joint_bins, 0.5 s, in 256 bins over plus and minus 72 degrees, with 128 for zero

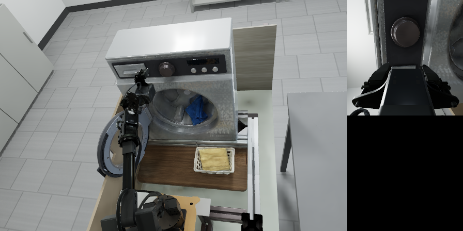R joints 17 -35 33 -51 19 141, 301 48 432, 98 2 -18, -18 -4 -98, 46. Camera -199 -253 927, 57 30 -77, 19 -95 -24

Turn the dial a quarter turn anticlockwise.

105 129 128 207 116 47 254
